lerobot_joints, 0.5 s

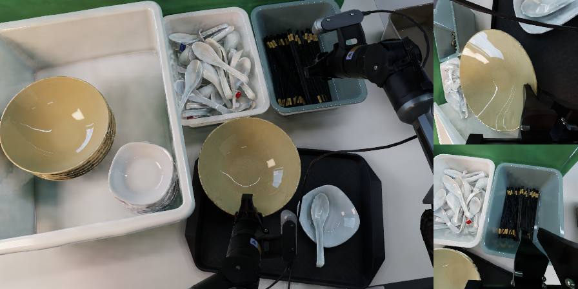R joints 0 111 -96 5 47 -10, 509 -266 170, 53 9 -84, 17 -98 1, 27. L joints -71 105 -63 51 35 -10, 228 -73 70, 55 -27 -79, -81 6 -58, 3. Camera 132 18 793, 34 -5 -94, -13 -99 0
{"right_j1.pos": 0.5, "right_j2.pos": 110.8, "right_j3.pos": -96.0, "right_j4.pos": 5.5, "right_j5.pos": 47.4, "right_j6.pos": -9.6, "right_grip.pos": 27, "left_j1.pos": -71.1, "left_j2.pos": 104.9, "left_j3.pos": -63.3, "left_j4.pos": 50.5, "left_j5.pos": 35.2, "left_j6.pos": -9.7, "left_grip.pos": 3}

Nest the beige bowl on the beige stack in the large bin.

{"right_j1.pos": 0.5, "right_j2.pos": 110.8, "right_j3.pos": -96.0, "right_j4.pos": 5.5, "right_j5.pos": 47.4, "right_j6.pos": -9.6, "right_grip.pos": 28, "left_j1.pos": -71.4, "left_j2.pos": 103.8, "left_j3.pos": -64.7, "left_j4.pos": 49.0, "left_j5.pos": 36.2, "left_j6.pos": -7.6, "left_grip.pos": 0}
